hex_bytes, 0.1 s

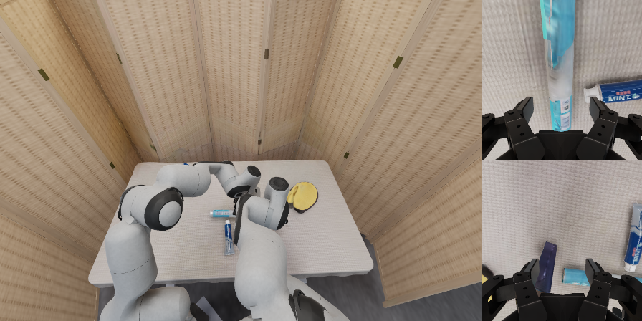R 117 899 457, -2 100 9, -99 -1 -15, 58. L -49 1002 586, -30 95 0, -3 -1 -100, 69. Camera 1098, -1 73 69, 100 2 0

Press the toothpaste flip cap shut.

80080080080080080052380380680080080080030C
